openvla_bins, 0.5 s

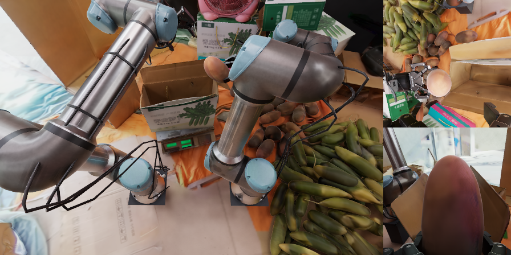R 137 -239 926, -89 41 22, -23 -80 56, 78. L -30 -309 735, 51 32 80, -84 38 38, 88. Camera 1128, -2 -47 -88

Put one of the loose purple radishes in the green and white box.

82 118 93 130 116 127 110 128 128 128 128 128 128 255
